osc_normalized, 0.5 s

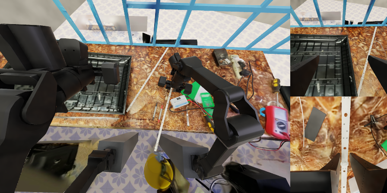R 390 -103 15, -4 1 -100, -25 -97 0, 16. L 354 230 281, 78 0 -63, -1 -100 -1, 86. Camera 156 47 561, 32 2 -95, 6 -100 -1

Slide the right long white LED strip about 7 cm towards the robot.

[-0.008, 0.013, 0.265, -0.020, -0.094, 0.005, -0.16, 0.000, 0.000, 0.000, 0.000, 0.000, 0.000, -1.00]
